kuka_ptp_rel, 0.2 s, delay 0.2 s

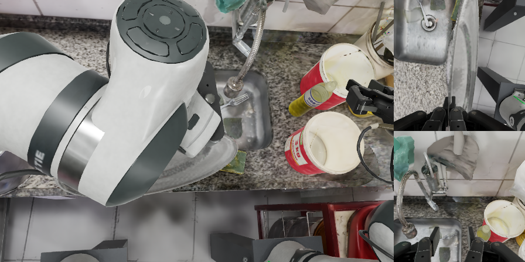R joints 5 -66 -2 -163 -7 143 7, 396 -289 594, 72 1 -69, 1 -100 0, 45. L joints -29 -35 -2 -135 1 99 52, 318 121 532, 1 2 -100, -99 -12 -1, 5. Camera 181 123 1084, 24 -16 -96, -4 -99 16

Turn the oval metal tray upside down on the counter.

R: GRIP(44.5)
L: PTP_REL {A1 0.18, A2 -0.12, A3 -0.26, A4 -0.05, A5 0.01, A6 0.05, A7 -1.07}
L: GRIP(0.0)
